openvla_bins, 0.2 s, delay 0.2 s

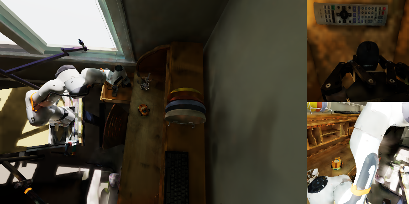R -297 -191 1492, -3 29 96, 10 -95 29, 61. Camera 1270, 0 -28 -96

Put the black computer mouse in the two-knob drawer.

128 129 133 128 128 127 64
